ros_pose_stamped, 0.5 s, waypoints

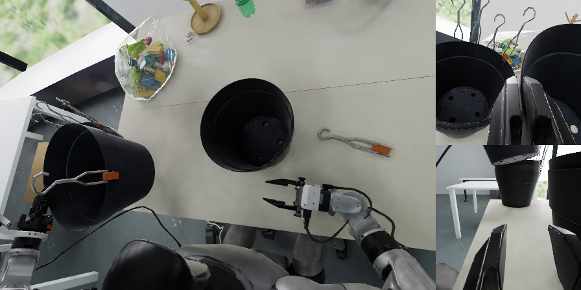R 184 -42 119, 6 98 17, 100 -6 3, 34. L 117 425 359, 93 28 -23, 35 -88 31, 3. Camera 155 -204 718, 20 46 -87, 13 -89 -44
right_pose: {position: {x: 0.1840, y: -0.0421, z: 0.1193}, orientation: {x: -0.463, y: -0.450, z: -0.562, w: 0.516}}
right_gripper: {position: 0.0336}
left_pose: {position: {x: 0.1166, y: 0.4251, z: 0.3595}, orientation: {x: 0.746, y: 0.241, z: 0.620, w: 0.010}}
left_gripper: {position: 0.0034}

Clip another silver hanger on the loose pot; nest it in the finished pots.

right_pose: {position: {x: 0.2188, y: -0.0845, z: 0.1148}, orientation: {x: -0.503, y: -0.485, z: -0.530, w: 0.481}}
left_pose: {position: {x: 0.1025, y: 0.5043, z: 0.4168}, orientation: {x: 0.658, y: 0.326, z: 0.676, w: -0.062}}
left_gripper: {position: 0.0000}
